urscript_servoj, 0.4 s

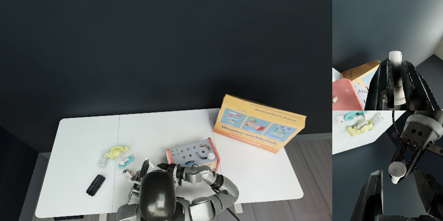R joints -32 -50 16 -47 -63 -41 26, 196 26 228, 31 90 -31, -71 44 56, 42. L joints 20 14 -12 -43 -79 6 -20, 230 70 244, 79 -37 49, -56 -8 83, 12. Camera -96 -23 1140, 56 -1 -83, -5 -100 -2
servoj([-0.5617, -0.8760, 0.2765, -0.8232, -1.1018, -0.7164, 0.4465]) # right
rq_move(122) # right
servoj([0.3441, 0.2411, -0.2060, -0.7443, -1.3757, 0.1078, -0.3446]) # left
rq_move(216) # left

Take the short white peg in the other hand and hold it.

servoj([-0.6018, -0.8270, 0.3286, -0.7958, -1.1460, -0.7185, 0.4545]) # right
rq_move(119) # right
rq_move(255) # left
